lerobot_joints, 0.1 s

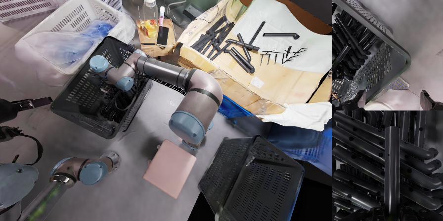R joints 133 -65 89 -114 -90 84, 460 89 123, 0 0 -100, 77 64 0, 23. L joints 72 -126 112 -104 -81 -15, 384 364 413, 48 -8 -87, 18 98 1, 87. Camera 87 -32 868, 13 -18 -98, -39 -91 11
{"right_j1.pos": 133.5, "right_j2.pos": -65.2, "right_j3.pos": 89.3, "right_j4.pos": -114.2, "right_j5.pos": -89.6, "right_j6.pos": 83.8, "right_grip.pos": 26, "left_j1.pos": 72.1, "left_j2.pos": -126.3, "left_j3.pos": 112.3, "left_j4.pos": -103.6, "left_j5.pos": -80.6, "left_j6.pos": -15.0, "left_grip.pos": 99}

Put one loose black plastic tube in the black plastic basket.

{"right_j1.pos": 133.5, "right_j2.pos": -64.8, "right_j3.pos": 89.8, "right_j4.pos": -115.0, "right_j5.pos": -89.5, "right_j6.pos": 83.8, "right_grip.pos": 0, "left_j1.pos": 72.1, "left_j2.pos": -126.3, "left_j3.pos": 112.3, "left_j4.pos": -103.6, "left_j5.pos": -80.6, "left_j6.pos": -15.0, "left_grip.pos": 100}
